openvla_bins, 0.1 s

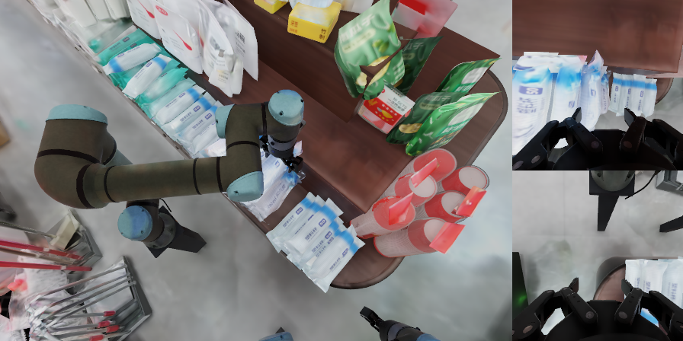R 391 507 800, 4 36 93, -71 -65 28, 88. L 77 -25 809, 5 37 93, 78 56 -27, 88. Camera 1188, -5 -36 -93

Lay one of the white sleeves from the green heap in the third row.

128 128 128 128 128 128 255 93 103 110 127 127 124 255
